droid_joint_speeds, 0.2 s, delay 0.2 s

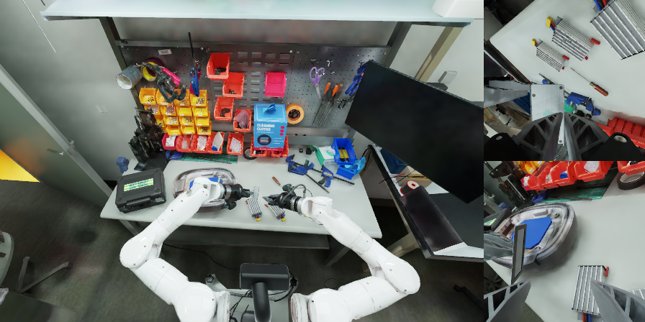R joints 5 -18 5 -117 131 35 -16, 477 -54 194, 52 69 -50, 50 -72 -48, 54. L joints -3 -28 -11 -103 47 -49 -13, 497 29 216, 37 -74 -56, 55 66 -51, 1. Camera -93 56 1112, 66 3 -75, 3 -100 0

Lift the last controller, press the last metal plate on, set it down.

[0.04, -0.26, -0.21, 0.12, -0.58, 0.56, -0.26, 0.00, 0.13, -0.12, 0.18, 0.50, 0.25, -0.21, 1.05, 1.00]
